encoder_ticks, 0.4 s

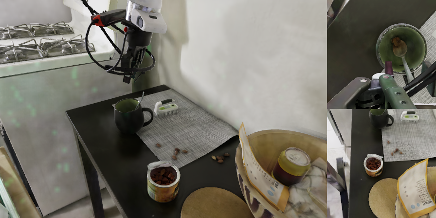R joints 4 -1 1 -132 14 124 57, 473 80 222, -13 19 -97, 87 49 -2, 37. Camera 107 -428 500, 61 59 -53, 71 -70 5
2089,2036,2060,547,2202,3456,2694,37

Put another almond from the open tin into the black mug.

2091,1951,2061,526,2217,3397,2696,88
